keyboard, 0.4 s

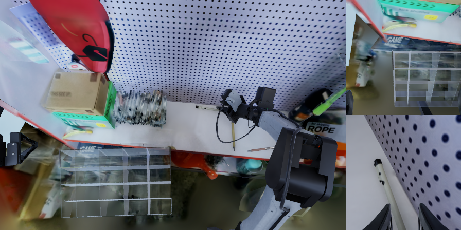R 211 645 404, -62 54 58, 54 -24 80, 28. L -396 408 138, -1 89 45, 100 -1 5, 98. Camera 706, 0 88 48, 100 0 0

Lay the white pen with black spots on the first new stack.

R> r1 x1
